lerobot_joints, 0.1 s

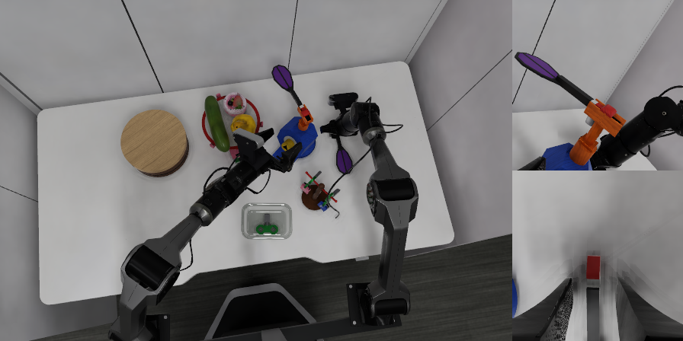R joints -1 138 -106 8 53 -10, 501 -305 15, 17 11 -98, 5 -99 -10, 31. L joints -42 117 -80 29 -23 -50, 425 -115 219, 59 -78 -23, -65 -62 44, 89. Camera 65 2 1257, 27 -3 -96, -13 -99 0
{"right_j1.pos": -0.8, "right_j2.pos": 137.6, "right_j3.pos": -105.7, "right_j4.pos": 7.8, "right_j5.pos": 53.4, "right_j6.pos": -9.6, "right_grip.pos": 31, "left_j1.pos": -41.7, "left_j2.pos": 116.8, "left_j3.pos": -80.3, "left_j4.pos": 29.3, "left_j5.pos": -23.2, "left_j6.pos": -50.0, "left_grip.pos": 90}

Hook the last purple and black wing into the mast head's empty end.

{"right_j1.pos": -0.8, "right_j2.pos": 137.6, "right_j3.pos": -105.4, "right_j4.pos": 7.7, "right_j5.pos": 53.8, "right_j6.pos": -9.5, "right_grip.pos": 0, "left_j1.pos": -41.7, "left_j2.pos": 116.8, "left_j3.pos": -80.3, "left_j4.pos": 29.3, "left_j5.pos": -23.2, "left_j6.pos": -50.0, "left_grip.pos": 91}
